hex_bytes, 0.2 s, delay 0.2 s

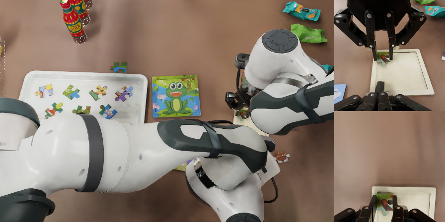R 220 841 386, 0 100 -1, 98 0 -21, 27. L 201 841 308, 18 64 75, 97 0 -24, 0. Camera 861, -1 91 42, 100 1 0

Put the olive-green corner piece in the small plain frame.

7FF8077FD800800800FF1800800800800800800FF2
